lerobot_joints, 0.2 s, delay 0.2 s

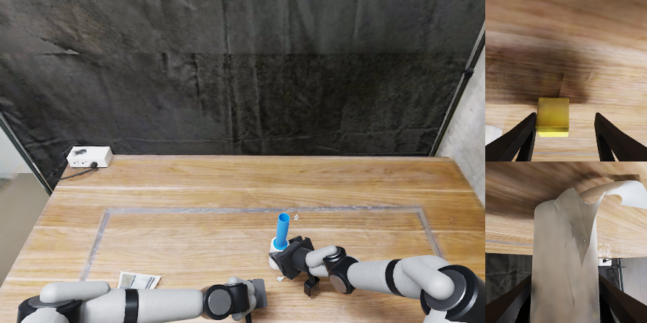R joints 58 160 45 -111 -68 19 2, 512 -133 62, 62 52 -59, -64 77 0, 49. L joints -49 25 -85 -102 -70 5 -71, 401 -28 29, 42 7 -91, -14 99 1, 50. Camera 12 -22 903, 71 -1 -70, -2 -100 0
{"right_j1.pos": 58.5, "right_j2.pos": 159.6, "right_j3.pos": 45.4, "right_j4.pos": -111.3, "right_j5.pos": -67.6, "right_j6.pos": 19.3, "right_j7.pos": 2.4, "right_grip.pos": 54, "left_j1.pos": -49.2, "left_j2.pos": 25.0, "left_j3.pos": -85.3, "left_j4.pos": -101.8, "left_j5.pos": -69.7, "left_j6.pos": 4.9, "left_j7.pos": -70.7, "left_grip.pos": 56}

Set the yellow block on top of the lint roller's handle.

{"right_j1.pos": 58.5, "right_j2.pos": 159.6, "right_j3.pos": 45.4, "right_j4.pos": -111.3, "right_j5.pos": -67.6, "right_j6.pos": 19.3, "right_j7.pos": 2.4, "right_grip.pos": 41, "left_j1.pos": -48.4, "left_j2.pos": 23.9, "left_j3.pos": -85.3, "left_j4.pos": -99.6, "left_j5.pos": -71.0, "left_j6.pos": 4.1, "left_j7.pos": -68.7, "left_grip.pos": 53}
